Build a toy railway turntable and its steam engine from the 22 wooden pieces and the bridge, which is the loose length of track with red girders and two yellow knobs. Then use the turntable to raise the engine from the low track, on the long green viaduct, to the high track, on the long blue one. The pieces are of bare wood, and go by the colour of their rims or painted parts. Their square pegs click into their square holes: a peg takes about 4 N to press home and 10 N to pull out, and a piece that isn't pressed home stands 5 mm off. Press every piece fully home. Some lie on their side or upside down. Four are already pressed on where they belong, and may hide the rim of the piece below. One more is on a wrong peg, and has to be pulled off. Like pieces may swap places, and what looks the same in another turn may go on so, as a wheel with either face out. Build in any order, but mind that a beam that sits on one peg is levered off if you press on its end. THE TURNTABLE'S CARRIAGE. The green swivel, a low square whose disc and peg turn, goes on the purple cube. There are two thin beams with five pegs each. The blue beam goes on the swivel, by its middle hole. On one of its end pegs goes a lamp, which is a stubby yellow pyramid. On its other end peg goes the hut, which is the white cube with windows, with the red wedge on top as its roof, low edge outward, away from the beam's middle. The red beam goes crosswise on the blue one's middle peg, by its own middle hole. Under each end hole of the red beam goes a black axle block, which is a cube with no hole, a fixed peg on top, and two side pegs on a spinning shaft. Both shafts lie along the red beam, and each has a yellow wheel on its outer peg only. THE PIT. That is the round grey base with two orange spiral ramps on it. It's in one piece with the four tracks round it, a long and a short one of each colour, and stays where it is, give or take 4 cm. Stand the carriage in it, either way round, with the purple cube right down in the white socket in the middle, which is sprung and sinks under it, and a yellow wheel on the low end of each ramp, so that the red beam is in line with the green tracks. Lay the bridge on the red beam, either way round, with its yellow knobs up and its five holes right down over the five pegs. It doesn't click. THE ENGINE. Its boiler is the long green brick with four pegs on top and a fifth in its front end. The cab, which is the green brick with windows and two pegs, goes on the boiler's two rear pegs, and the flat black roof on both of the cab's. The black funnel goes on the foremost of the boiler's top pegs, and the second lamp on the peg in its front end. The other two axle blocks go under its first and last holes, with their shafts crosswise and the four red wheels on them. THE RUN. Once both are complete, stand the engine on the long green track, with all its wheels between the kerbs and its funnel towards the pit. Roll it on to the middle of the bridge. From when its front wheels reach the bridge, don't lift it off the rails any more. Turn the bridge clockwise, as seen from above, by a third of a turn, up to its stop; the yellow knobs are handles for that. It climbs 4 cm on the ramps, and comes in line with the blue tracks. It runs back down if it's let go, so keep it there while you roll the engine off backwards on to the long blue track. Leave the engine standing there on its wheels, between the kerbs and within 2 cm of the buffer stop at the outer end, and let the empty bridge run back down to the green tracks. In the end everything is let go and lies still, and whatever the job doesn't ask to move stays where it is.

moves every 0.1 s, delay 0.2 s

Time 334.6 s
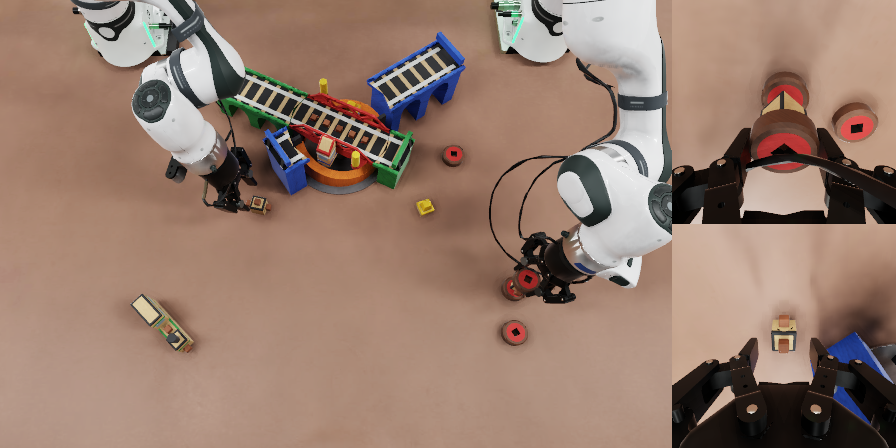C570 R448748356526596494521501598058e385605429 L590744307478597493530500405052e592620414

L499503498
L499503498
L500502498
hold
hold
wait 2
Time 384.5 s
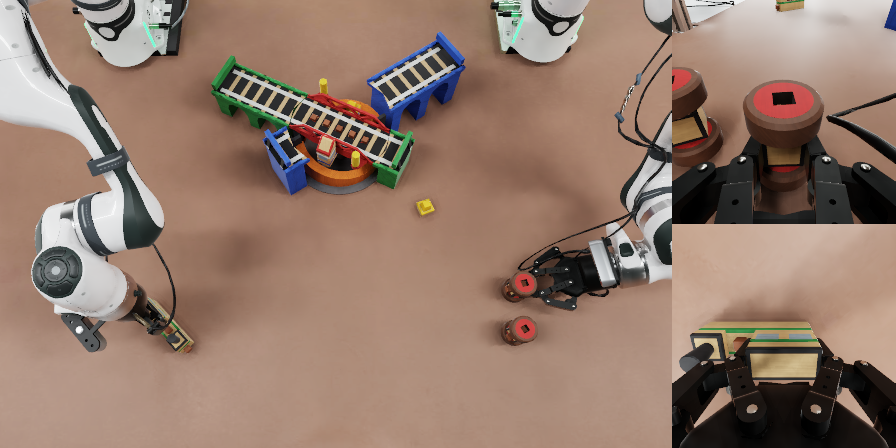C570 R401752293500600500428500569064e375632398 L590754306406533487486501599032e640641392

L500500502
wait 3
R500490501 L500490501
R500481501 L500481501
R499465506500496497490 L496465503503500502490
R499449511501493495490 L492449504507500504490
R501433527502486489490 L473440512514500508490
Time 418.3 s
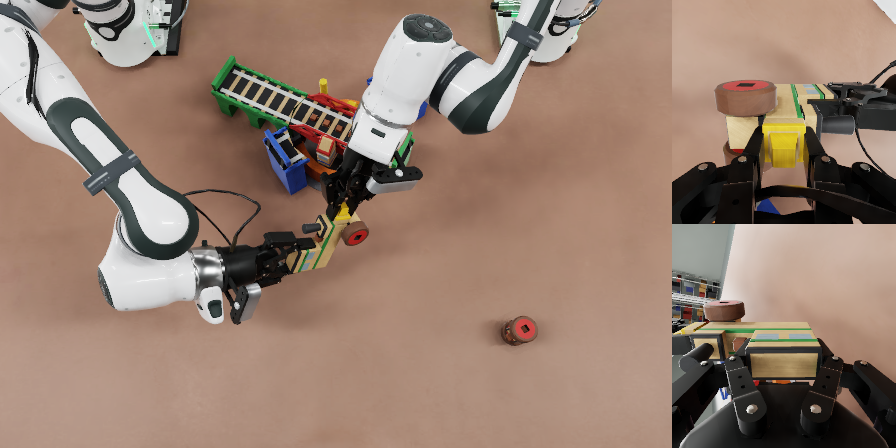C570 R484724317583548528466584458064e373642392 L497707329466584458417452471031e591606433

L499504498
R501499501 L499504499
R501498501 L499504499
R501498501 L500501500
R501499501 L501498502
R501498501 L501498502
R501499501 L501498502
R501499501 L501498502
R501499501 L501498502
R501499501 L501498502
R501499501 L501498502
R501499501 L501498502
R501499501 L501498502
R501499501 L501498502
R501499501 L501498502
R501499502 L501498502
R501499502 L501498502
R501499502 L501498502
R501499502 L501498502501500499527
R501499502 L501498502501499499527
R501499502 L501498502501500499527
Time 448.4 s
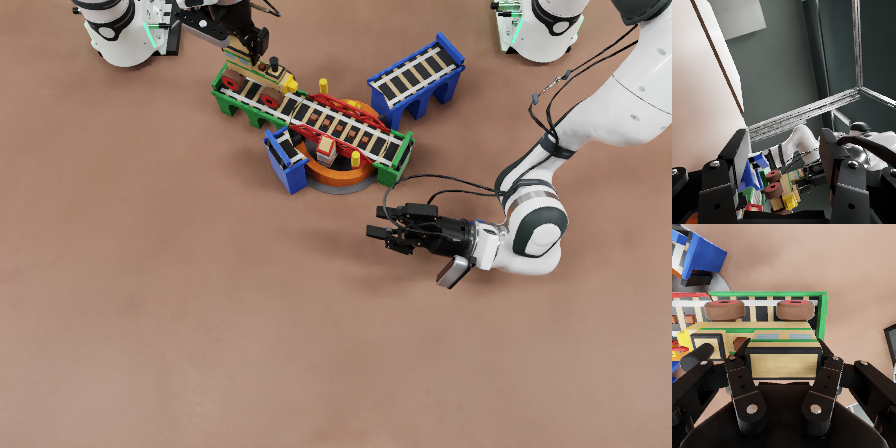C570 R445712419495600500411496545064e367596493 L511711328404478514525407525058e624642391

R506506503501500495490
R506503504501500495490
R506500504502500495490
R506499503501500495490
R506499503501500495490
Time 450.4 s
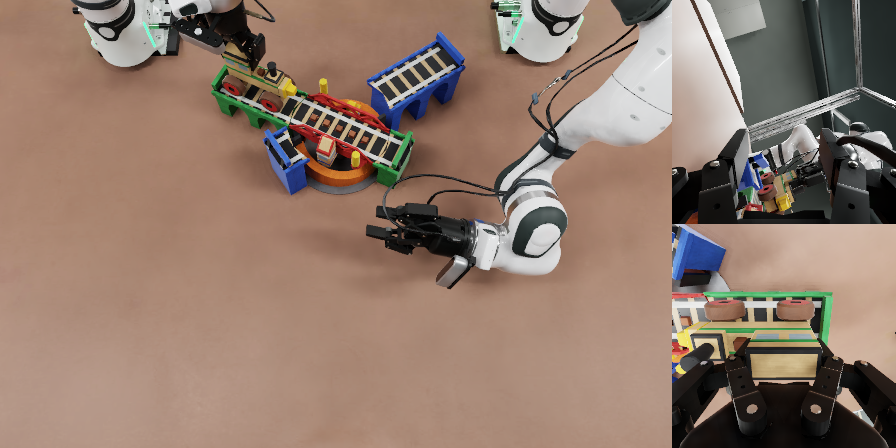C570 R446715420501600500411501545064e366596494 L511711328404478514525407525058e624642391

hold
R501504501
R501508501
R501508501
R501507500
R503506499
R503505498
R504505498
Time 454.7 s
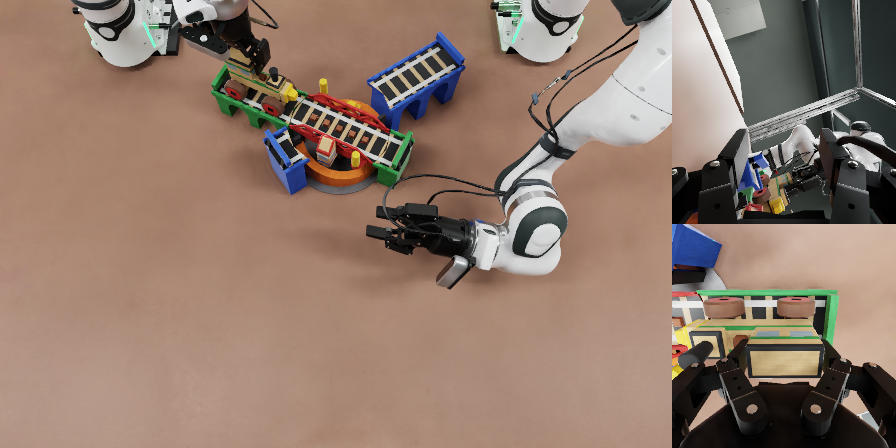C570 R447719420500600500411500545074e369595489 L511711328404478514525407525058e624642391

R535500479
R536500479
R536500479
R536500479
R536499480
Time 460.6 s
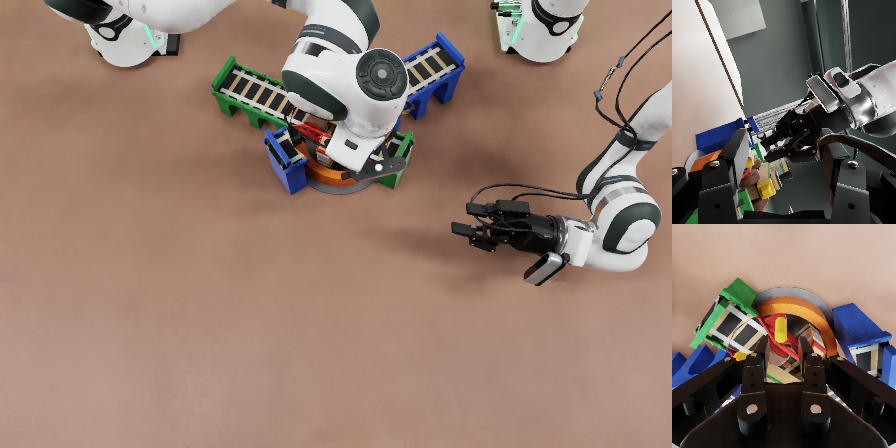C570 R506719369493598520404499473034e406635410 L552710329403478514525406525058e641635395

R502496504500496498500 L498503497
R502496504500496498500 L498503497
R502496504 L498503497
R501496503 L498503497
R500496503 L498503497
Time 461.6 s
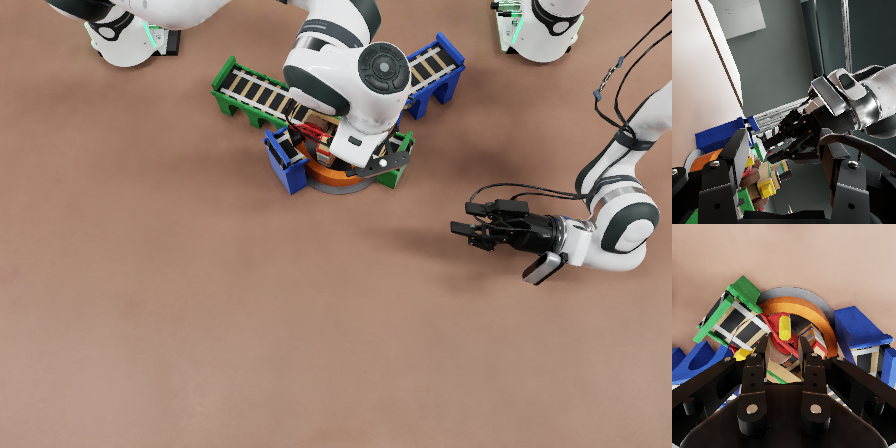C570 R508718369494598519405500469034e406634411 L551711330403478514525406525058e641636395

L500500498
hold
hold
R501499502
R502499503
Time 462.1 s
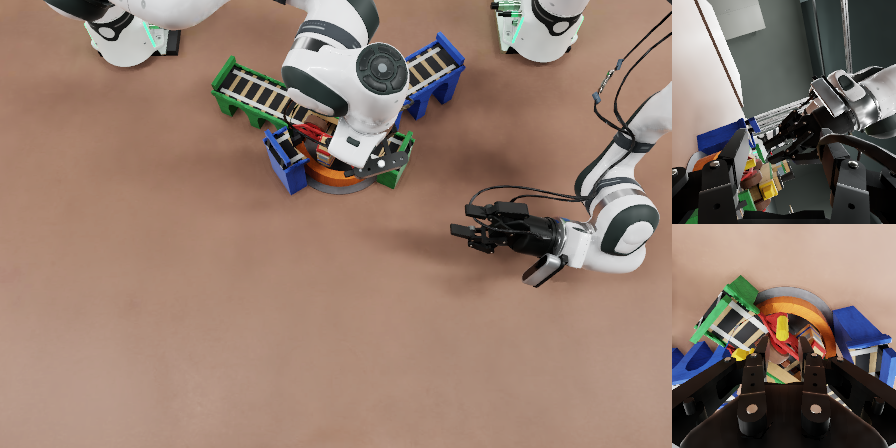C570 R507719369494598519405500469034e405633411 L551711329404478514525407525058e641636395

R501499502
hold
hold
hold
hold
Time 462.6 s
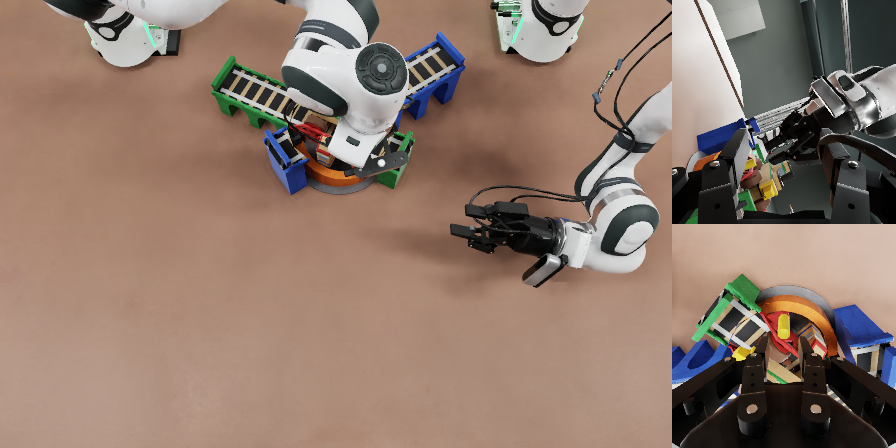C570 R507718370494598520405501469034e405633411 L551711329404478514525407525058e641636395

R500505501
R500510502
R499513503
R499516503
R499516502499500501500
R499515502
R500514500
R500513499
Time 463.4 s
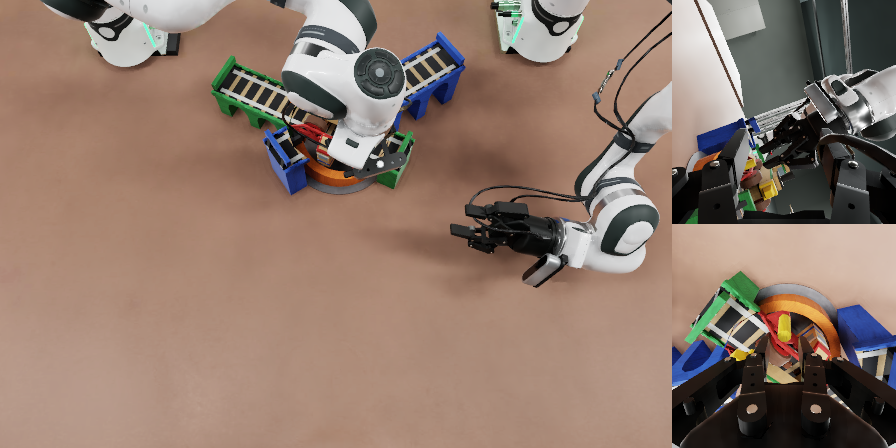C570 R507722371494598520405501468034e405633410 L551711329404478514525407525058e641636395

R500513498
R500512498
R500512498
R500511497
R501510497
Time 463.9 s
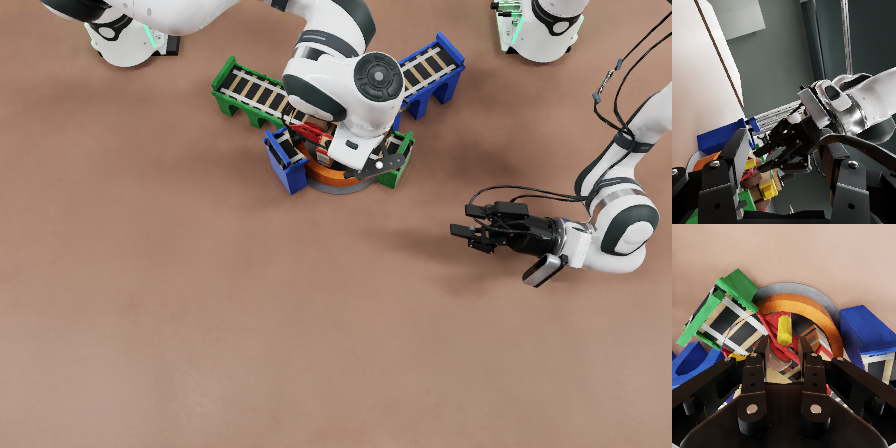C570 R506726373494598520405501468034e405633410 L551711329404478514525407525058e641636395

R501509497
R501508497
R502507496
R502506496
R502505496
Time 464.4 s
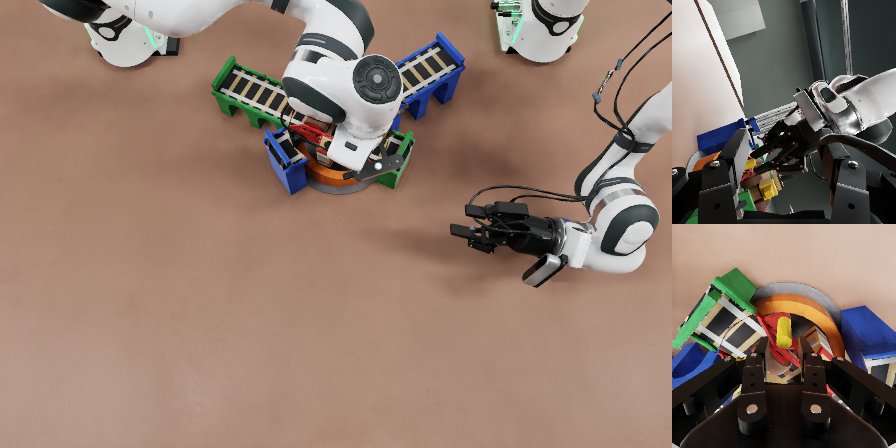C570 R506728373494598520405501467034e404634410 L551711329404478514525407525058e641636395

R502505496
R502505496
R502505496498502500466
R502504497498501500466
R502504498499501500469
R501502498499500501484
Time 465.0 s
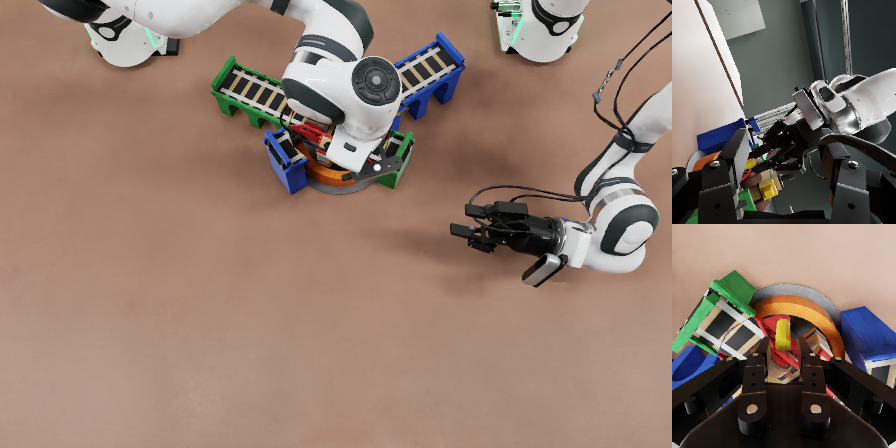C570 R506728372494598520405501469024e404634410 L551711329404478514525407525058e641636395

R501502498499500501484
R501502498499500501484
R501502498
R501502498
R501502498
R500502499
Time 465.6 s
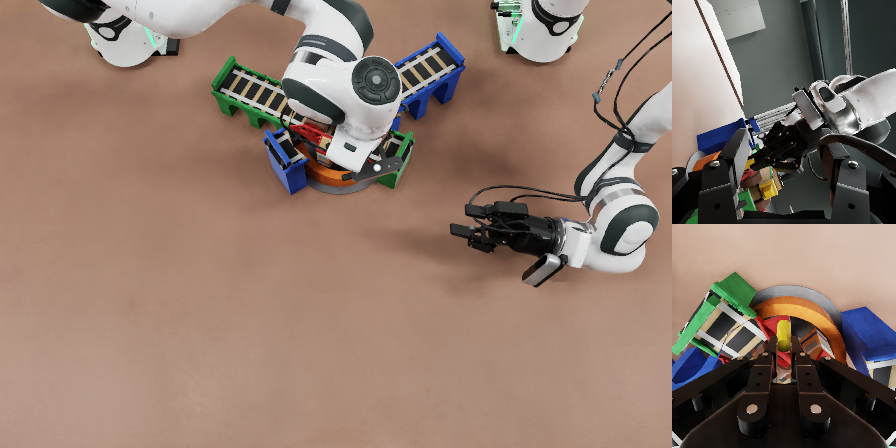C570 R506728372494598519405501470016e405634410 L551711329404478514525407525058e641636395

R501502499
R501502499
R501502499
R501502499
hold
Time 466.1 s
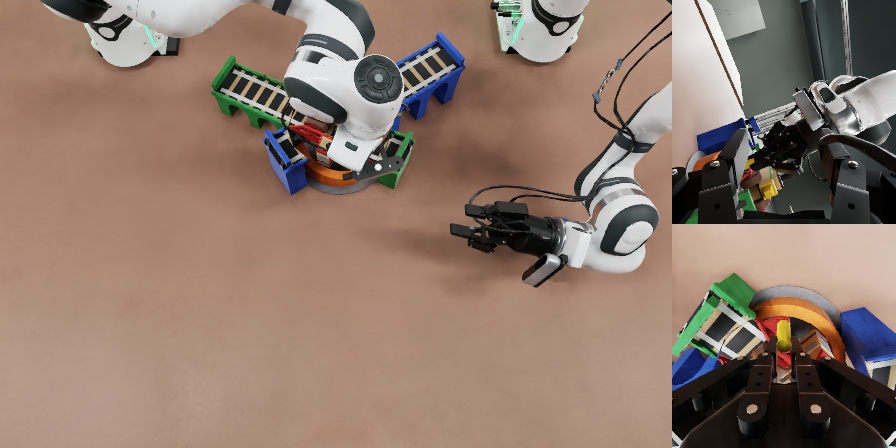C570 R506729372494598519405500469016e405634410 L551711329404478514525407525058e641636395

hold
hold
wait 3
R497498501498505501490
R493496501496511502490
R485494499497519502490
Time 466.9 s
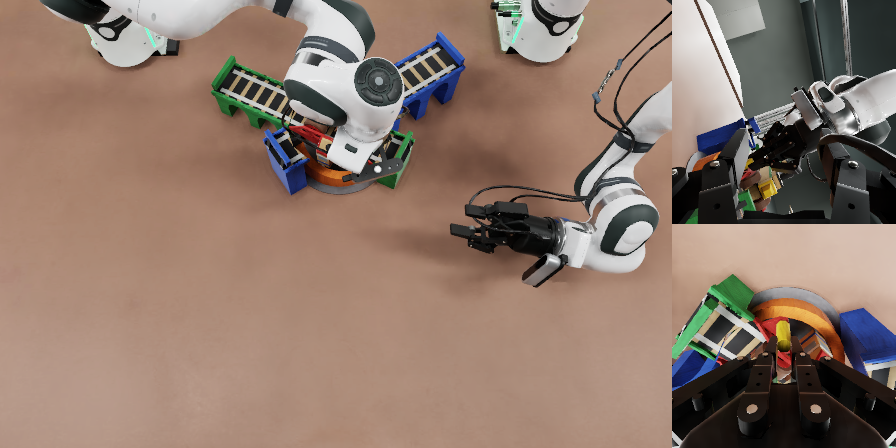C570 R506729372493598519405499470016e405634410 L551711329404478514525407525058e641636395

R478493497497525501490
R469491496498529500490
R461489496499532500490
R454487498499533500490
R450486501500533501490
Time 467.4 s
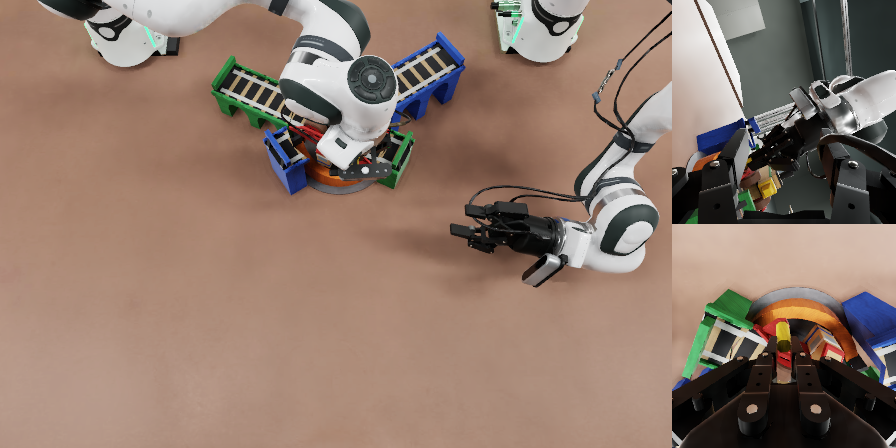C570 R505729371498598518400498500016e402631410 L551711329404478514525407525058e641636395

R449485505500533502490
R448485509500534502490
R449485514500534502490
R449485518500534502490
R451485522501534502490
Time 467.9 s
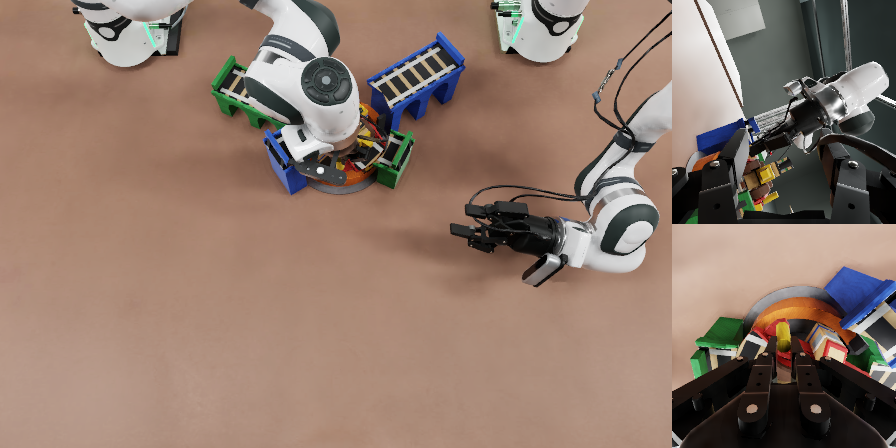C570 R496728370506598517408499540016e394620414 L551711329404478514525407525058e641636395

R453485525501533502490
R458486525501529501490
R464487526502524501490
R470489524502518500490
R475490522502514500490
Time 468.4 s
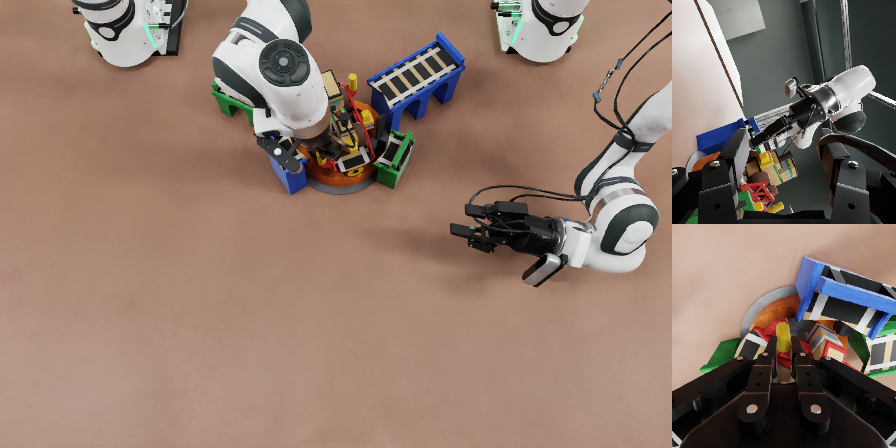C570 R488725372510599513426499568016e388611421 L551711329404478514525407525058e641636395

R480492519502511500490
R482492518502510500490
R484493516502507500490
R486493515502506499490
R486493515502505499490
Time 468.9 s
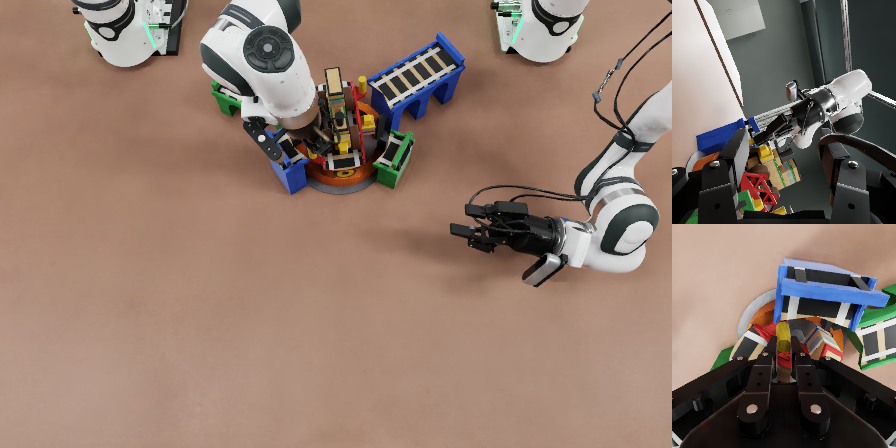C570 R484724375511599512436498577016e386607426 L551711329404478514525407525058e641636395

R487494514502504499490
R487494514502504499490
R487494514502503500490
R489494512
R492495509
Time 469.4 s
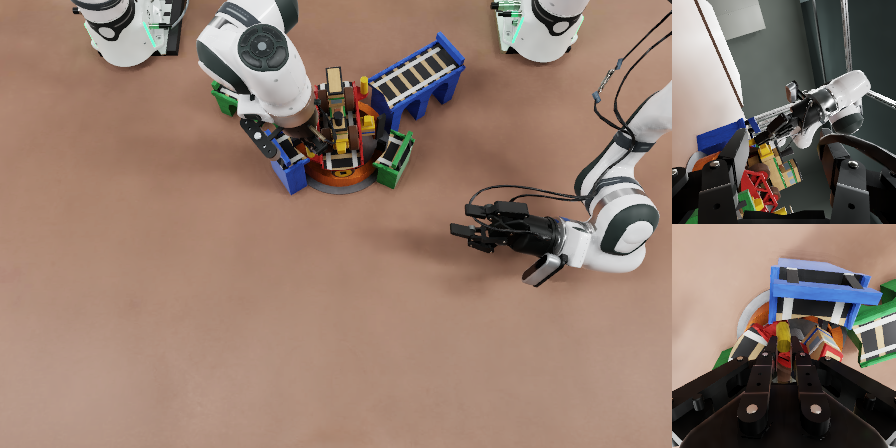C570 R483724376512599512438498579016e385606428 L551711329403478514525407525058e641636395

R496497505
R500498501
R502499498
R503500497
R504500496
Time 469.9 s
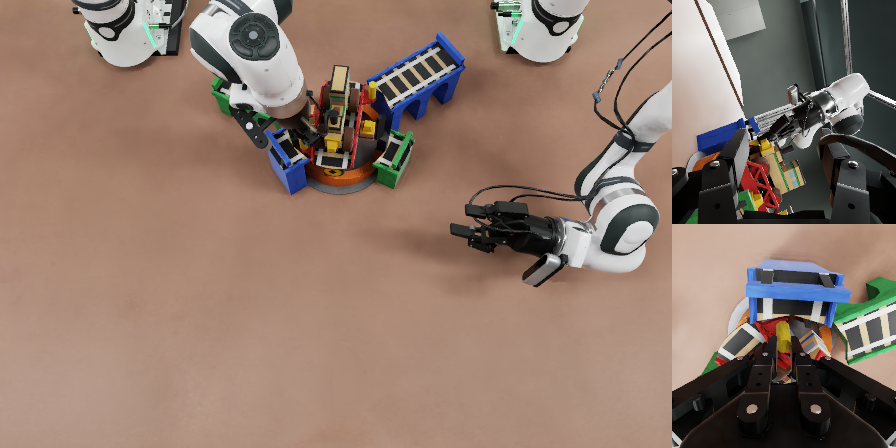C570 R480723379512599512439497580016e384603432 L551711329403478514525407525058e641636395

R504500496
R504500496
R504500496
R504500496
R504500496
R503500497
R502499498
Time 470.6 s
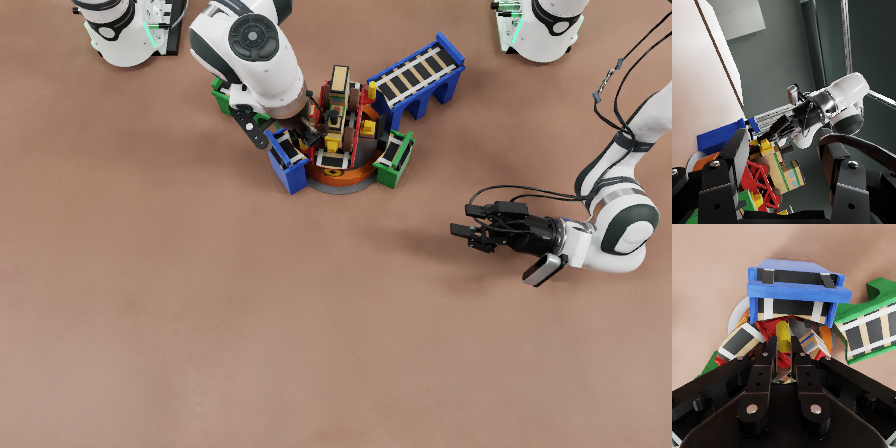C570 R480723379512598513439497579016e384603431 L551711329403478514525407525058e641636395

hold
hold
hold
hold
hold
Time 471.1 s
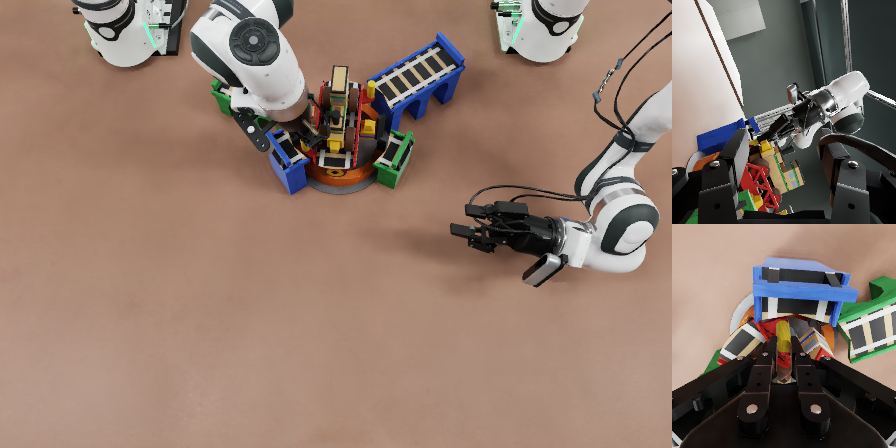C570 R481723378512598513439497579016e384604430 L551711329403478514525407525058e641636395

R497500502500504500490
R496500504500508500490
R494499506500512500490
R492499509500515500490
R490498511499516500490
R488497514499517500490
R487497516498517500490
R486497518498517500490
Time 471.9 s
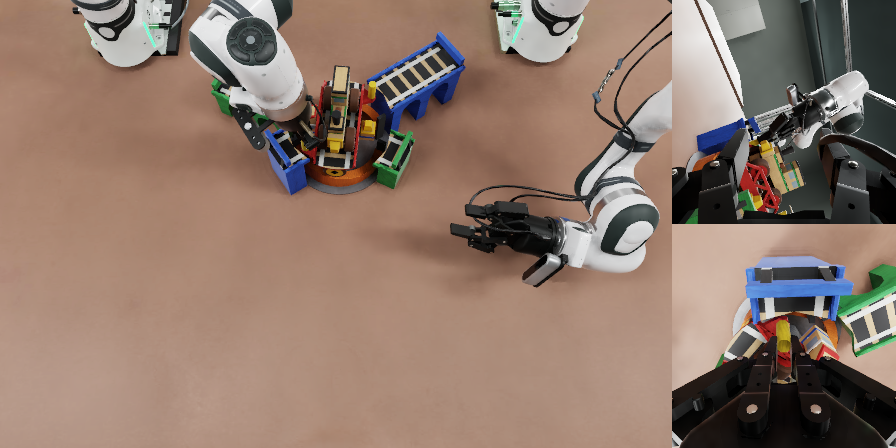C570 R481723379514598513448496585016e384603431 L551711329403478514525407525058e641636395

R487497518498517500490
R487497518498516500490
R489498516498514500490
R491498514498512500490
R492499513498510500490
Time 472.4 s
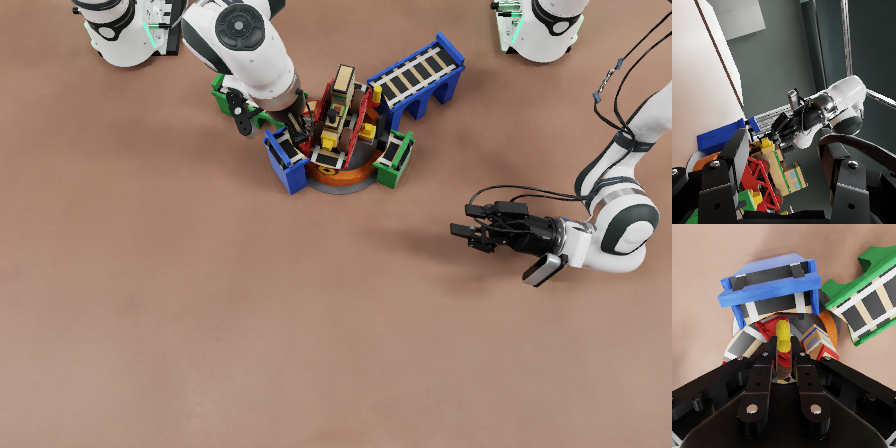C570 R479722382516598511464496593016e382600437 L551711329403478514525407525058e641636395

R493499511498509500490
R494499510498507500490
R494499509498506500490
R495500508498505500490
R495500507498504500490
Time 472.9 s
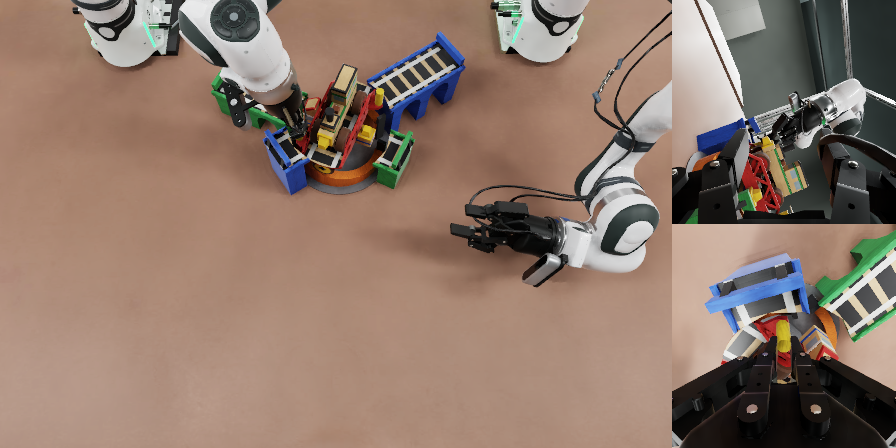C570 R478721384517598510470496595016e382599440 L551711329403478514525407525058e641636395

R496500507498503500490
R496500506
R497500504
hold
R500500498
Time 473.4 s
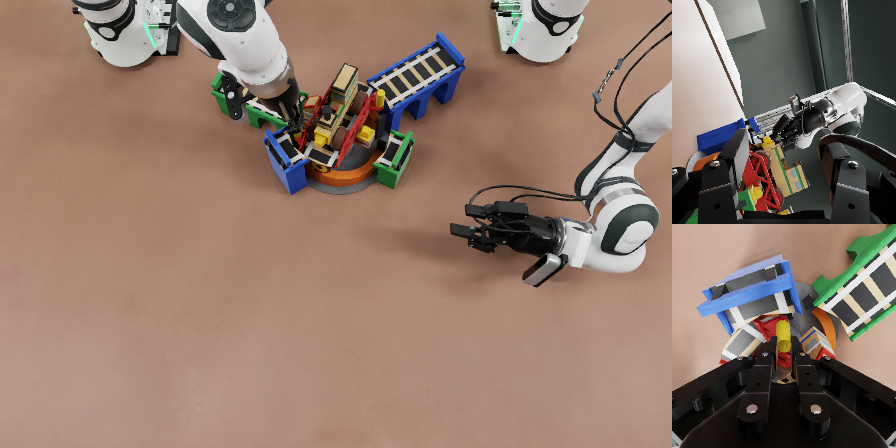C570 R476721386517598507473498596016e381598443 L551711329403478514525407525058e641636395

R501501496
R501501496
R501500496
R501500496
R502500496
R502500496
R502501497
R502501497
R502500497
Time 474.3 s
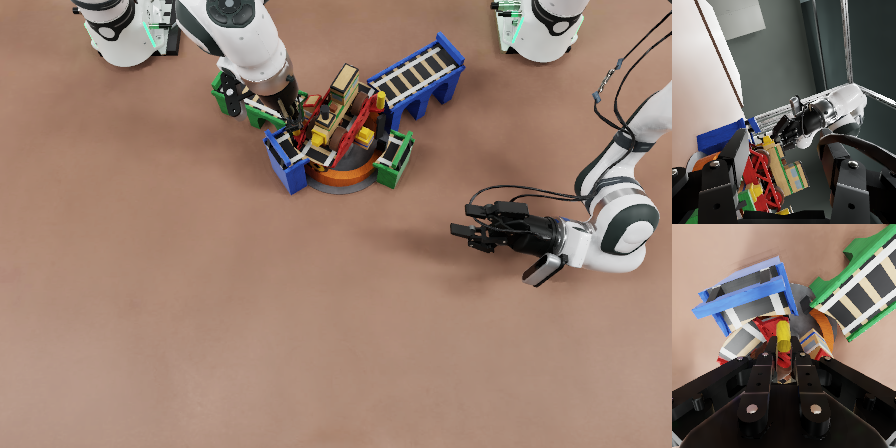C570 R476721386517598507474498596016e381597444 L551711329403478514525407525058e641636395

R502500498
R501500498
hold
hold
hold
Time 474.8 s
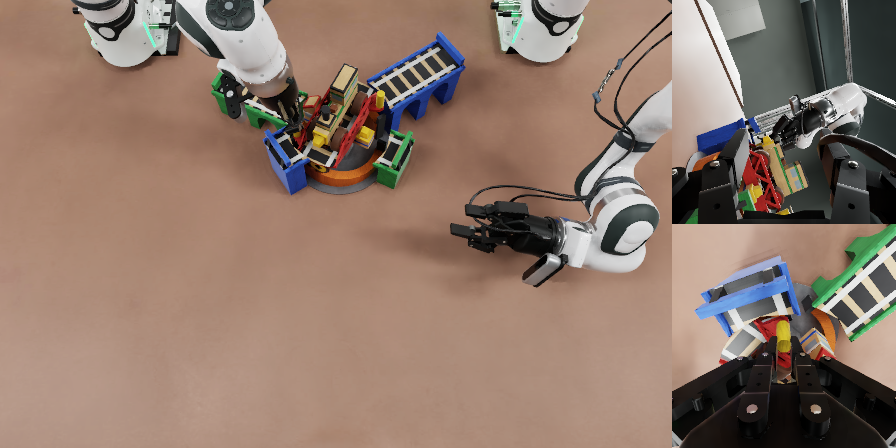C570 R476721386517598507474498597016e381598443 L551711329403478514525407525058e641636395

hold
hold
R498499506500505501490
R496497511500511501490
R494496517500519501490
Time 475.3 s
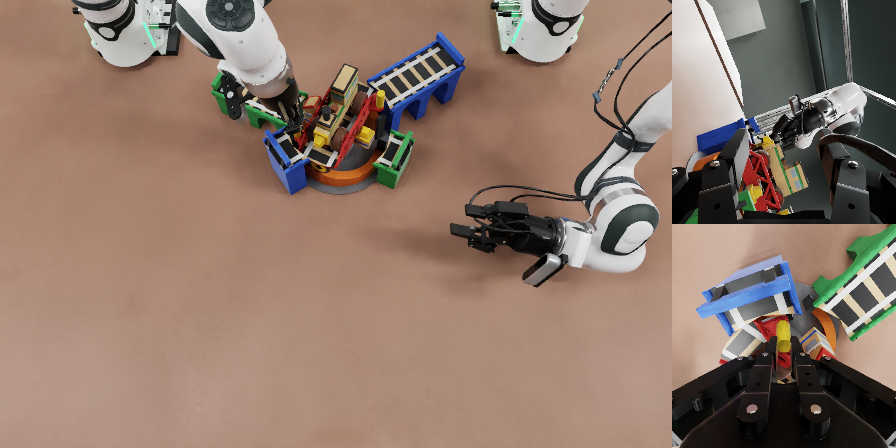C570 R477721385517598507474498596016e381598444 L551711329403478514525407525058e641636395

R492495524499525501490
R492494530499528500490
R492494535498529500490
R494494534498526500490
R496495531498522500490
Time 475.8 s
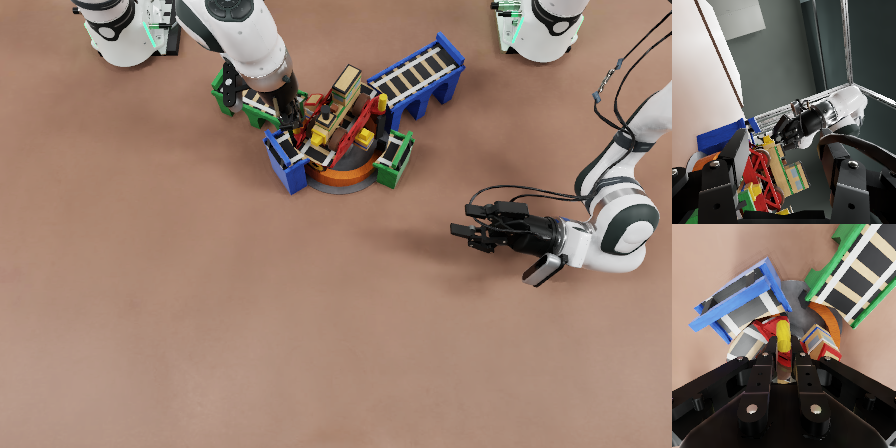C570 R476720389518598504499496600016e381596447 L551711329403478514525407525058e641636395

R497496526499517500490
R499497522499513499490
R499498517499510499490
R499499515499509499490
R499499513498507499490
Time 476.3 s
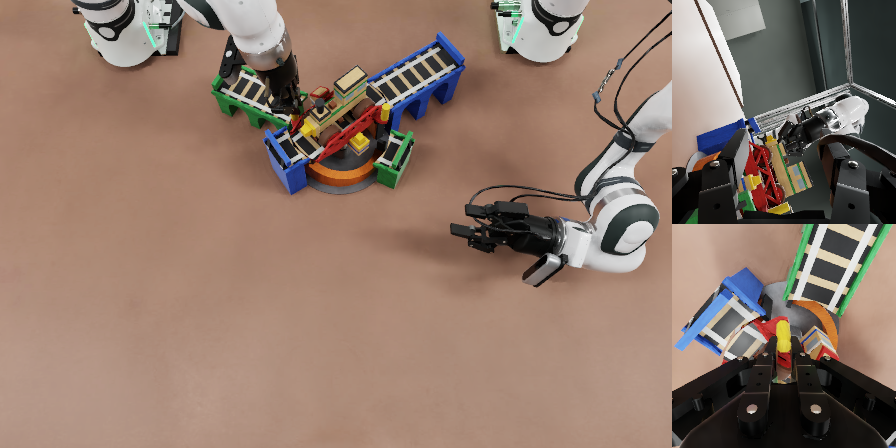C570 R476719394517599500517497598016e380595454 L551711329403478514525407525058e641636395

R499499512498506499490
R499499511498504499490
R499499511498504499490
R499499510498503499490
R499499510498503499490
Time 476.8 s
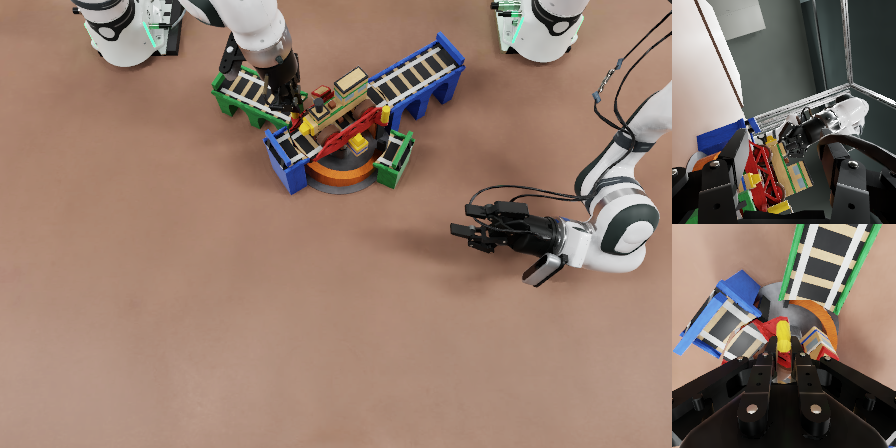C570 R476719395517599500521497598016e380595455 L551711329403478514525407525058e641636395

R499499510498503499490
R499499509
R499499506
R500499503
hold
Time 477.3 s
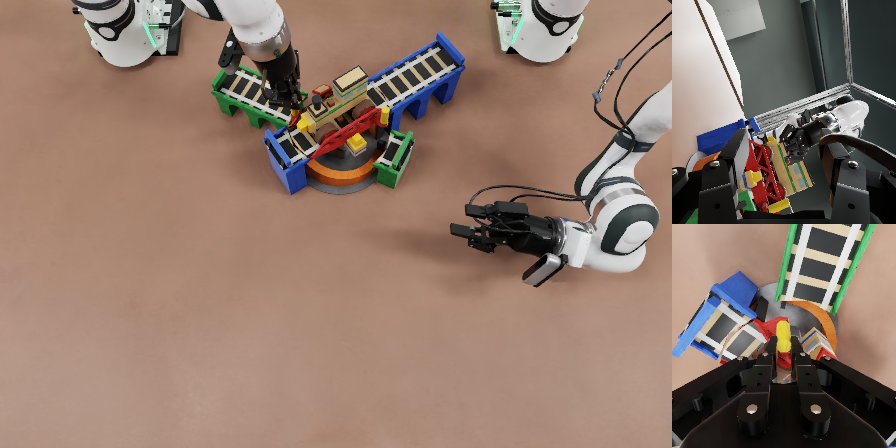C570 R475719398518598497523498597016e379594457 L551711329403478514525407525058e641636395

hold
hold
L495498506495500497500
L491495512491500495500
L482490525482501489530
L475485537475501483530
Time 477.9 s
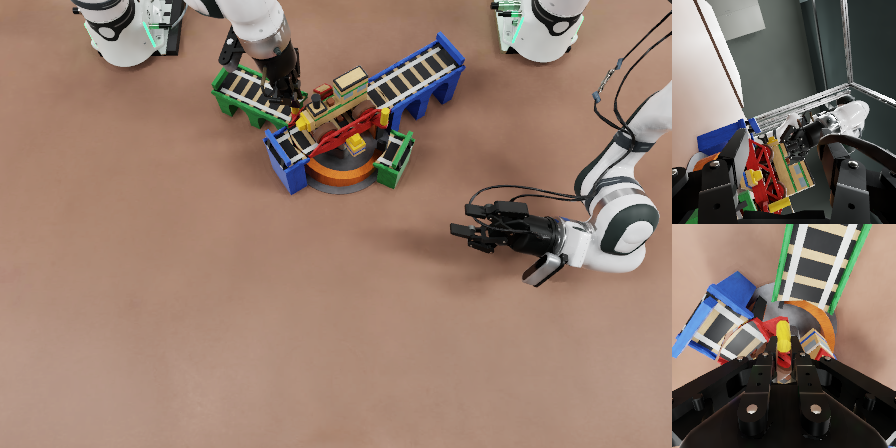C570 R475719398518598497524498597016e379594458 L551711329403478514525407528058e640633397

L469479549467504478529
L466474558462506474516
L467472562459509472500
L470472562458511472500
L473474561458513472500
